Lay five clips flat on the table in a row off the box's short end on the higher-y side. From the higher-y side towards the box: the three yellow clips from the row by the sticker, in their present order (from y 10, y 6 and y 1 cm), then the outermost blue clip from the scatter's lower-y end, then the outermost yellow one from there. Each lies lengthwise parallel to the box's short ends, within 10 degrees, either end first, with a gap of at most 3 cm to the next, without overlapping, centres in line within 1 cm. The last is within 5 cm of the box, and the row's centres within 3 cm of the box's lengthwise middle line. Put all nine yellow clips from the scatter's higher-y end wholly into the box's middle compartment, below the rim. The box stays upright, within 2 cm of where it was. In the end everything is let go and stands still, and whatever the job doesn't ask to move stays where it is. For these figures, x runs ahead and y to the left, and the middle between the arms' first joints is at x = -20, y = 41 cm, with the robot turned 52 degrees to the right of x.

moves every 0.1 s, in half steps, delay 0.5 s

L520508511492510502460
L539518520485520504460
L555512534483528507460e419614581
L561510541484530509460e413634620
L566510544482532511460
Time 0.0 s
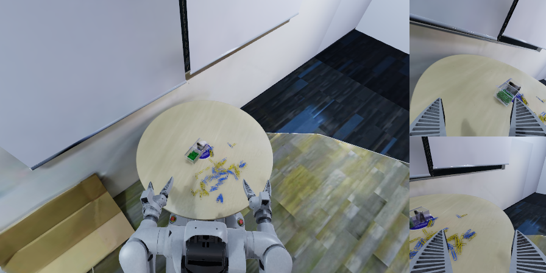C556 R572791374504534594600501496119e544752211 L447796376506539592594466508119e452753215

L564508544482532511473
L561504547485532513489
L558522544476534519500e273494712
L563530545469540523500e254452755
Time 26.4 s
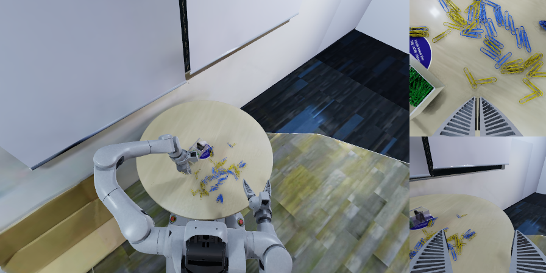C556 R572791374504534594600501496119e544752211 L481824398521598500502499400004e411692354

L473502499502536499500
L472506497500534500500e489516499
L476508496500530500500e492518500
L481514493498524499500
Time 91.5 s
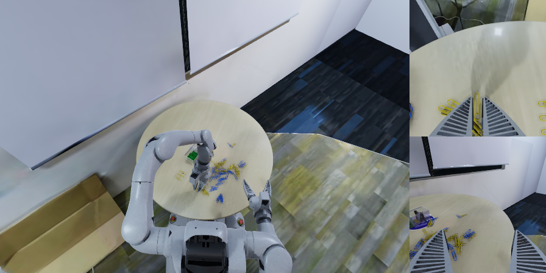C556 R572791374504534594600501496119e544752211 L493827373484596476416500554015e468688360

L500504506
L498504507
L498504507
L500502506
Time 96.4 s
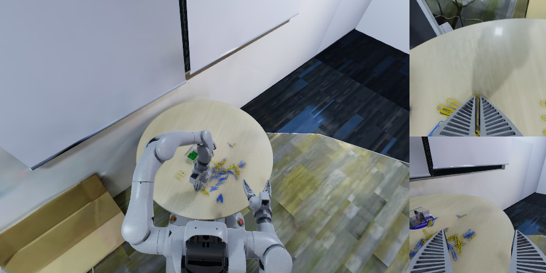C556 R572791374504534594600501496119e544752211 L492827375485596476416500554005e468689361

L501498496
L501498496
hold
hold
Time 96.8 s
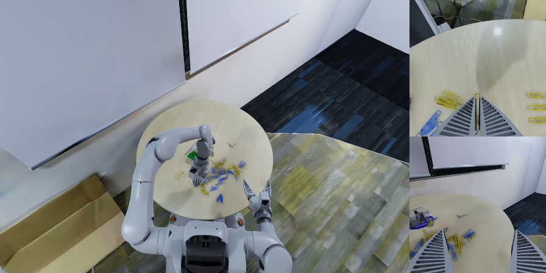C556 R572791374504534594600501496119e544752211 L492823379485596476416500554005e469689361

hold
hold
L505494517499494498500
L512488536499490498500
L515486554501478498500
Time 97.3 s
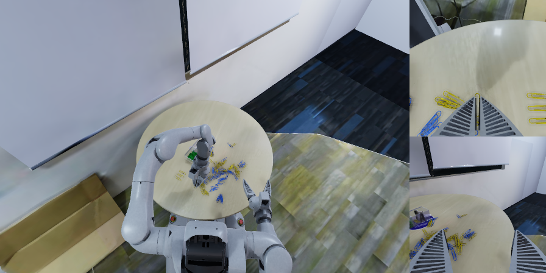C556 R572791374504534594600501496119e544752211 L492823379485596476416500554005e469690361

L519486561501468496500
L519484565501462496500
L517486562501462496500
L516488558503464495500e485548513
L513490554503464495500e473536514
L508490556501460496500
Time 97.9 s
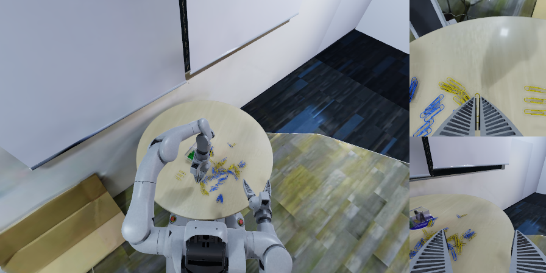C556 R572791374504534594600501496119e544752211 L495820388491596473408503540005e471695361

L508490556501460496500
L509492554503460495500e476506509
L508492552503460497500e475490507
L509488554503460497500
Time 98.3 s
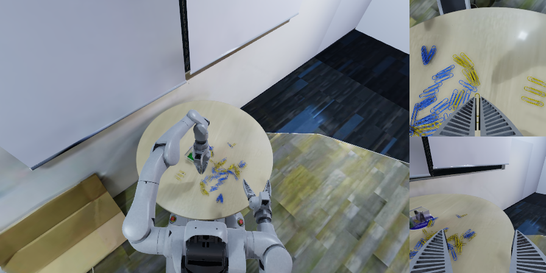C556 R572791374504534594600501496119e544752211 L500816399503596473401507515005e472704362

L507486554503458495500
L507486554503458495500
L502486558503460497500
L500486558505460496500
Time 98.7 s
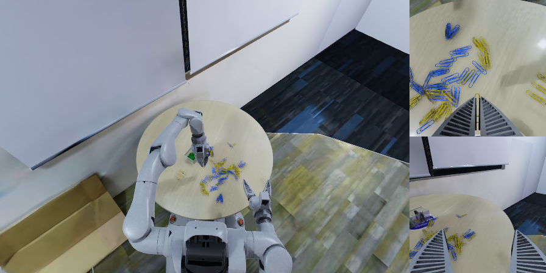C556 R572791374504534594600501496119e544752211 L503814409513596476401510488005e468706364

L496488559505460496500
L488488562505460496500
L481492564506460498500
L467496561506460498500
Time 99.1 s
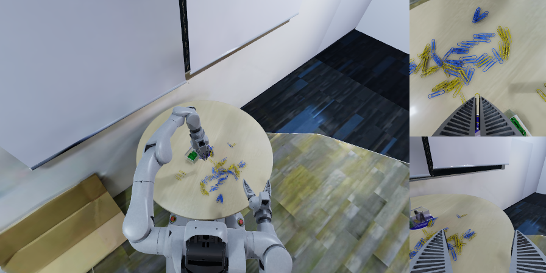C556 R572791374504534594600501496119e544752211 L505811419522596483409514461005e464702365

L462500557506462498500
L469502538502476499500
L480514524502484499500
L483528519502486499500
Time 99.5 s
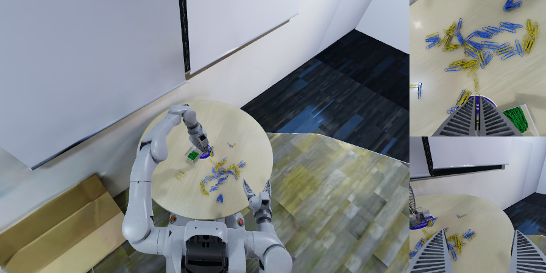C556 R572791374504534594600501496119e544752211 L504809431528596493424518438005e460698365

L482532516500488500500
L485528513500492500500
L488520510502494499500
L491516507
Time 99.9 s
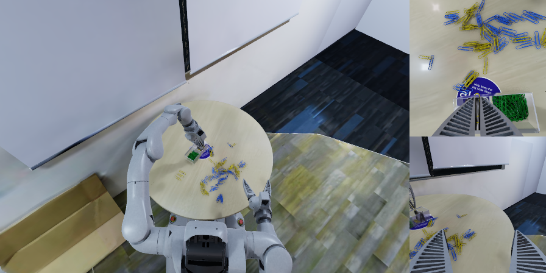C556 R572791374504534594600501496119e544752211 L500810439530595501436521426005e457696365

L492514502
L490516503
L490516503
L491516505
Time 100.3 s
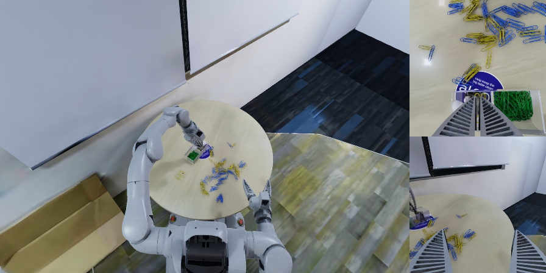C556 R572791374504534594600501496119e544752211 L498815441530595503441521422005e456699365

L491516505
L492514502
L494510502
L492506502
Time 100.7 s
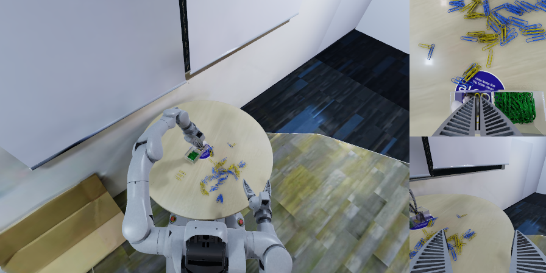C556 R572791374504534594600501496119e544752211 L498817441531595503441522422005e456700366

L492504502
L492502502
L492502502
L492504502
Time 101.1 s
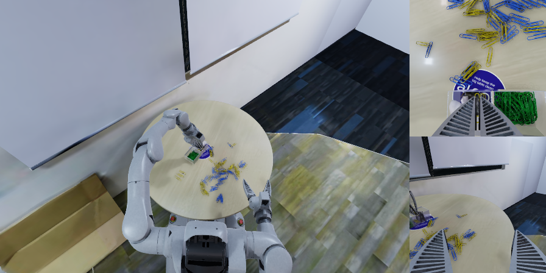C556 R572791374504534594600501496119e544752211 L498819441531595503442522422005e456701366

L496502501
hold
hold
hold
L498500501498500501506
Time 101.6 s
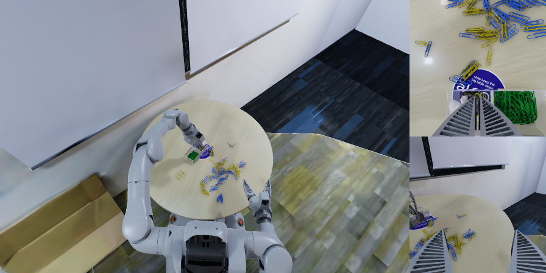C556 R572791374504534594600501496119e544752211 L498819441530595504441522422005e456701366

L498500501498500501506
L504500499
L506500498
L504498499
L504498501
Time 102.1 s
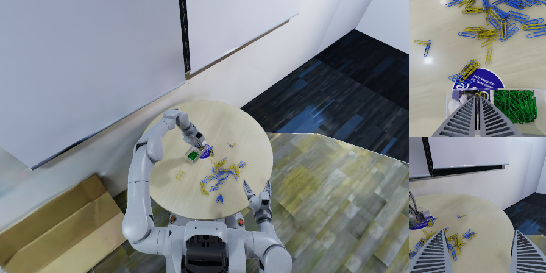C556 R572791374504534594600501496119e544752211 L497819441530595503441521422007e457701366

L502476499
L502452499
L516442477504502507500
L534446453506502515500
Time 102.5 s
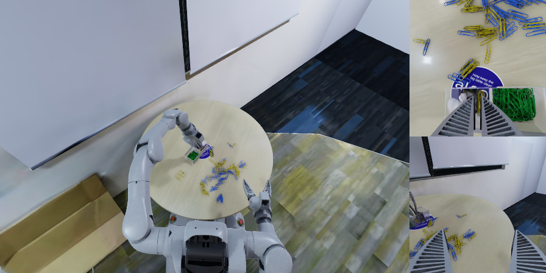C556 R572791374504534594600501496119e544752211 L497819441530595503441521422010e457701366

L535464440507506517511
L527484440507506517511
L520498438507506517507
L513504436507506517500e515446471
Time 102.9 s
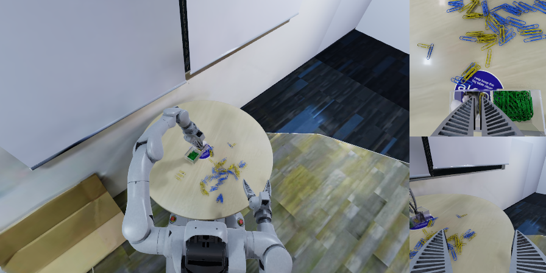C556 R572791374504534594600501496119e544752211 L499813439529596503441520422010e457695364

L508506433507506517500e513452471
L500510435507506517500
L500510435509508518500
L500510434509508518500
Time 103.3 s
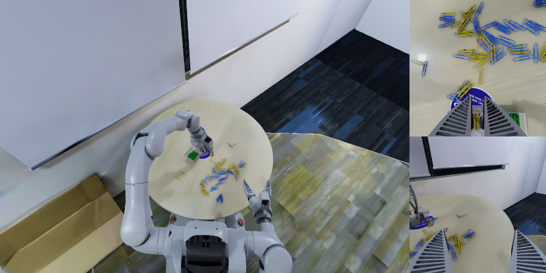C556 R572791374504534594600501496119e544752211 L506810425519598506436517425020e461678358

L499512432507508519500
L497512432507508517500
L497514432509508516500e527480471
L495514433509508516500e525486476
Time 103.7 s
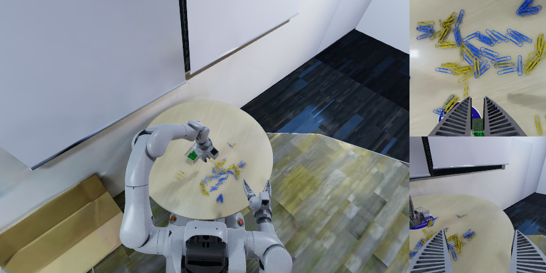C556 R572791374504534594600501496119e544752211 L508812411508599510431513429020e467669351

L492514434509508516500
L492514434509506516500
L494514435509506516500
L493516440510508514500e520510496
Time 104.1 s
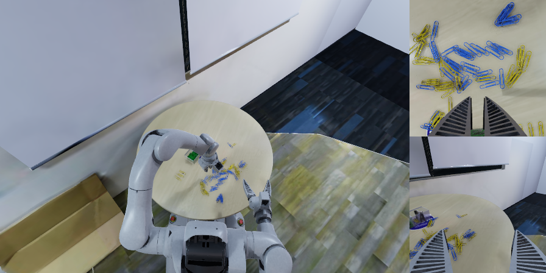C556 R572791374504534594600501496119e544752211 L509815397498599514426508434020e474664345

L494516448508508512500e507516510
L492518457505504509500
L497514466504504507500
L496510472504502505500
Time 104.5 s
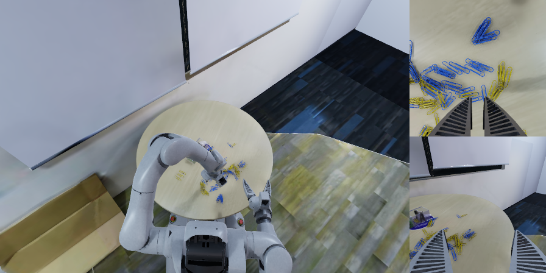C556 R572791374504534594600501496119e544752211 L509818382488597520422504438020e480663340

L498514484e493526527
L496518493501500504500e486532537
L494520493
L501516496
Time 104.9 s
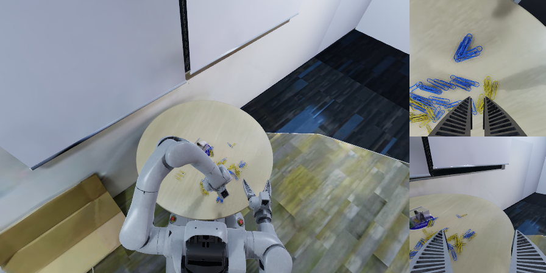C556 R572791374504534594600501496119e544752211 L509820373483595525419501441020e484665340

L504510501502502499500
L502510501e490524524
L500510500e487528529
L497512497501500502500
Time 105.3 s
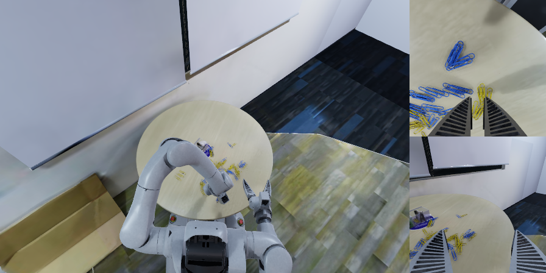C556 R572791374504534594600501496119e544752211 L508823370481595525419499441020e484669343

L499508498
L501504502e495514512
L502500506e493510510
hold
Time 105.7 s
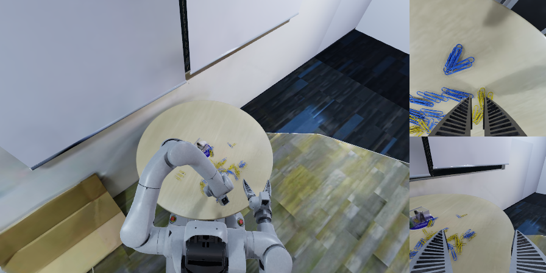C556 R572791374504534594600501496119e544752211 L509825369481595526418500442020e484672345

L501498504
L501498504
hold
L501500504
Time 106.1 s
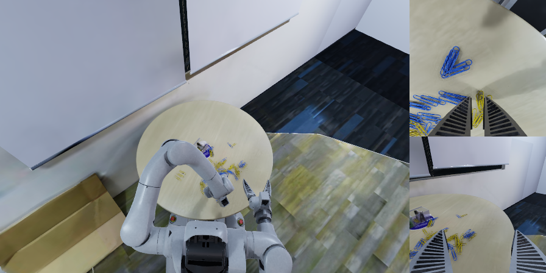C556 R572791374504534594600501496119e544752211 L509827369481594527418500443020e483674347

hold
hold
hold
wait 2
L494494502500488500500
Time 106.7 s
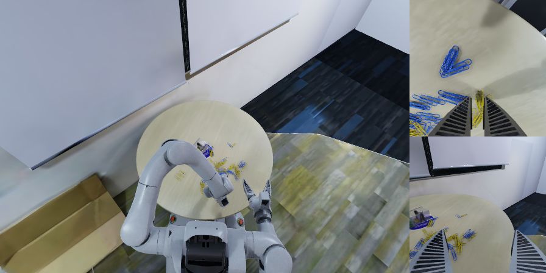C556 R572791374504534594600501496119e544752211 L509826369481594527418500443020e482675348

L490488501499478498500
L487492497498470499533
L489498497498464499533
L491500496497462497518e482524524
L491500496497464497500e481522522
L489502497497462497500
L491502496497462497500
L491502496497462497500e497506505
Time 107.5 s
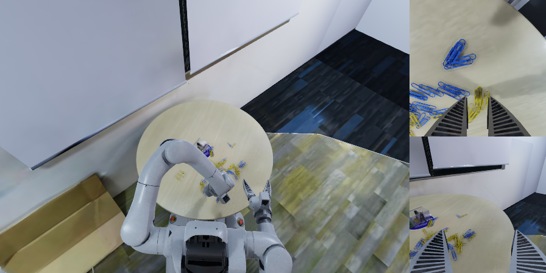C556 R572791374504534594600501496119e544752211 L507825369477595522431500428050e480677350

L491502496497462497500e504500499
L499498504499464496500
L496498501499464498500
L493500498499464498500
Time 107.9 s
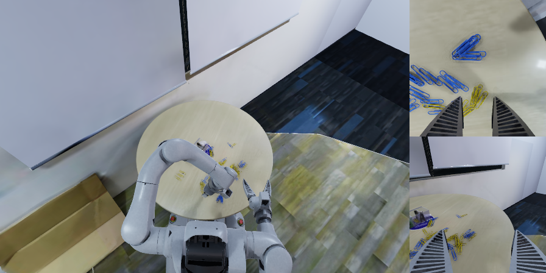C556 R572791374504534594600501496119e544752211 L505824369475596515452501412053e477680354

L493500498499464496500e504488493
L494500500499464496500e510478485
L503496510503464495500
L501498504503464495500
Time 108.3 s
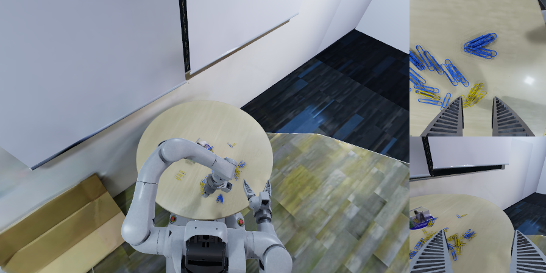C556 R572791374504534594600501496119e544752211 L504824369474596506477500403053e476681355

L499498502501464496500
L497500505501464496500e500484492
L498500507503464495500e500484492
L502500508505464495500
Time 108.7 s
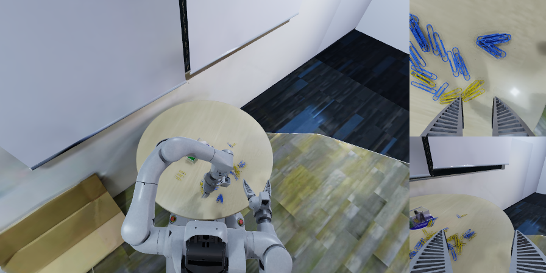C556 R572791374504534594600501496119e544752211 L502825368475597499503499400053e476681354

L499502504503464495500
L497504505503472497500
L499506504501480498500
L500508500501484498500
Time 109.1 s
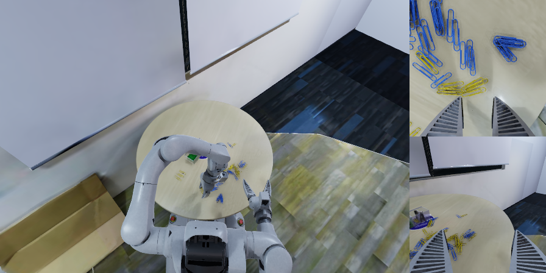C556 R572791374504534594600501496119e544752211 L501825368478597493529499404053e475679354

L500508500501488498500
hold
hold
hold
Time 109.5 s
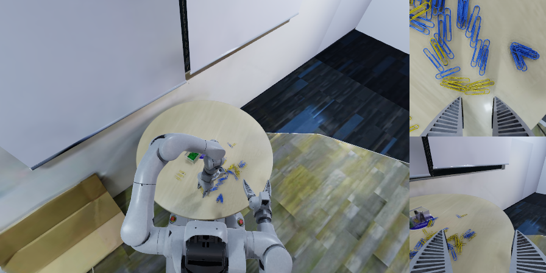C556 R572791374504534594600501496119e544752211 L500826368482598490547500412053e474678354

hold
hold
hold
L501504502
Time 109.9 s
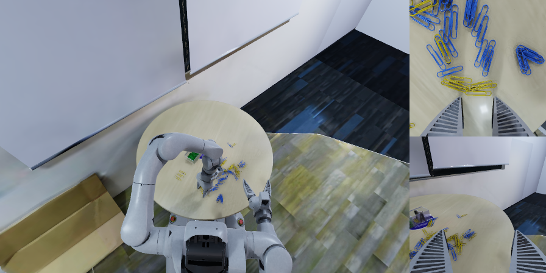C556 R572791374504534594600501496119e544752211 L500827369483598490551500414053e474678354

L501508504
L503508503
L502508501
L501508502
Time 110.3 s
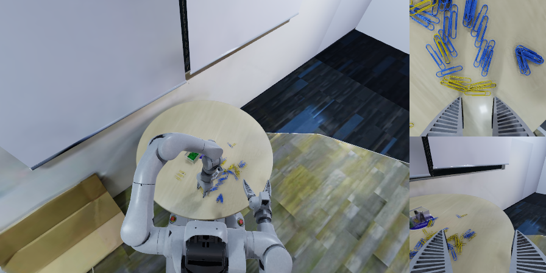C556 R572791374504534594600501496119e544752211 L500827368483598490552500415053e474678354

L501506502
L501506504
L501506504
L499504504
L499504504e494510508
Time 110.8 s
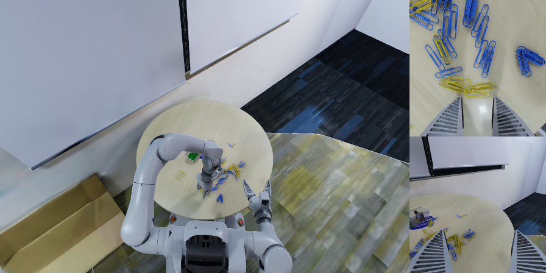C556 R572791374504534594600501496119e544752211 L500828368483598489552500415053e474679355

L499504504e492510508
hold
hold
hold
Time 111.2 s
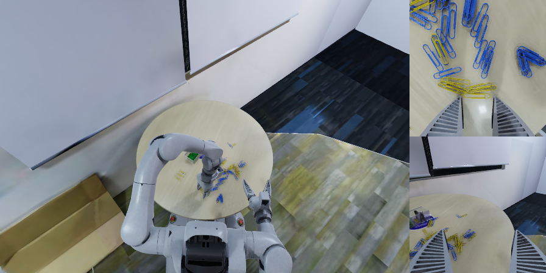C556 R572791374504534594600501496119e544752211 L500829368484598489552500415053e474680355

hold
hold
hold
hold
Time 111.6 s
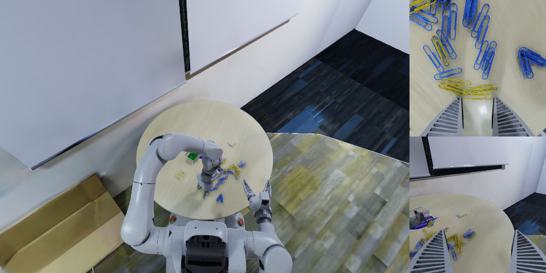C556 R572791374504534594600501496119e544752211 L500829369484598490552500415053e473680356

hold
L500502500500500500488
L500502500500500500488
L499502502500498500494
hold
L499500502
L499496502
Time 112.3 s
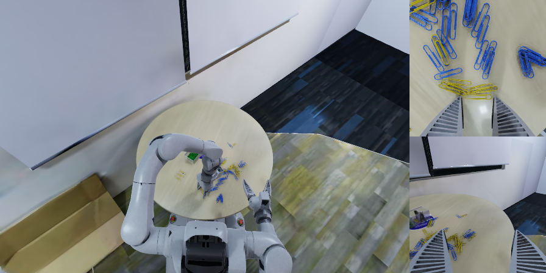C556 R572791374504534594600501496119e544752211 L500829369483598490552500415048e473681356

L498490501
L496486499
L493486491
L490488488
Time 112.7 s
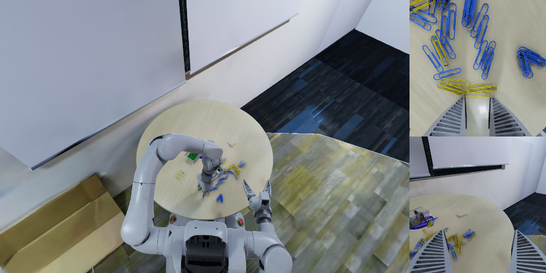C556 R572791374504534594600501496119e544752211 L500829369484598489552500415041e473680356

L495492491
L498500492
L498504492
L495506491
L498508492
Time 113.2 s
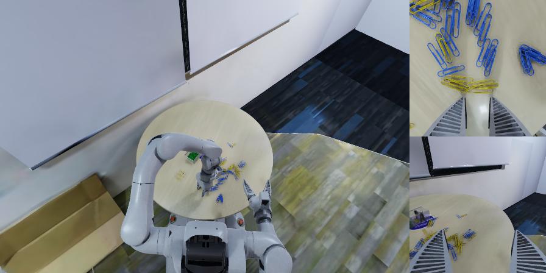C556 R572791374504534594600501496119e544752211 L498827369483598490552500415041e472679356

L498510494
L499508496
L499504496
hold
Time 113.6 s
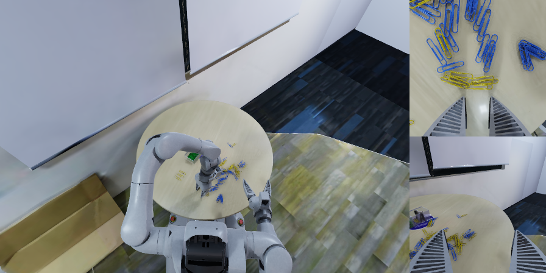C556 R572791374504534594600501496119e544752211 L497828368483598490552500415041e471678356

hold
hold
hold
L502490501501510502500
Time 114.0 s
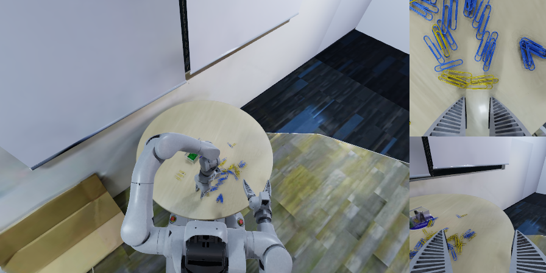C556 R572791374504534594600501496119e544752211 L497829367483598490553500415041e470679356

L501480504499520502500
L502480501499530502500
L501484504499534502500
L500490500497536503489
L498494501497536503489
L498496501497536505495
L500496500497536505500e518492489
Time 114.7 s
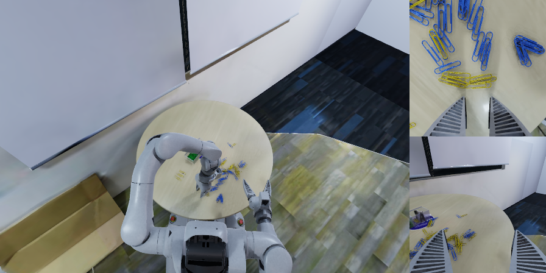C556 R572791374504534594600501496119e544752211 L497826369481598492541501409041e471678356

L499498498497536505500e520486484
L504496505499538502500
L505496505499538502500
L504498501499536502500
